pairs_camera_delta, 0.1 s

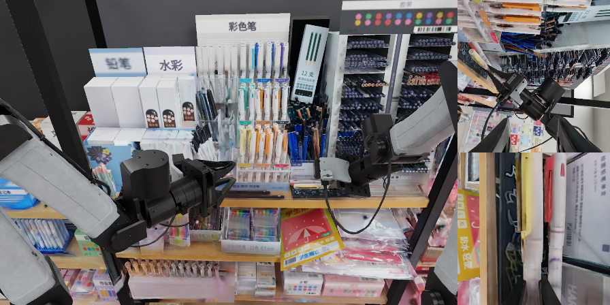R 266 85 824, -35 38 86, 2 -91 41, 10. L 0 42 650, 75 -31 59, -1 -89 -45, 35. Camera 570, -3 -83 -56

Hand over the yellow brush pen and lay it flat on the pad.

R: position x=-1 y=+17 z=+2 rotation rx=-1.6 ry=-0.7 rz=+0.2 grip=-7 | L: position x=+0 y=+0 z=+0 rotation rx=+0.1 ry=+0.0 rz=+0.1 grip=+1
